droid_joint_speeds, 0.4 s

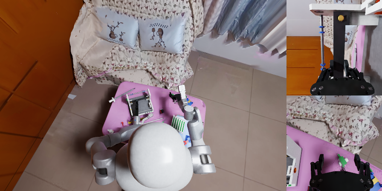R joints -6 20 -2 -126 26 62 -10, 466 -236 227, 82 9 -57, 12 -99 1, 69. L joints -26 24 90 -78 6 52 57, 464 74 94, 100 -7 -1, -1 -1 -100, 23. Camera 46 33 1262, 37 -1 -93, -7 -100 -2

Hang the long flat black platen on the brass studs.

[0.00, 0.00, 0.00, 0.00, 0.00, 0.00, 0.00, 0.00, 0.00, 0.00, 0.00, -0.01, 0.00, 0.00, 0.00, 0.47]
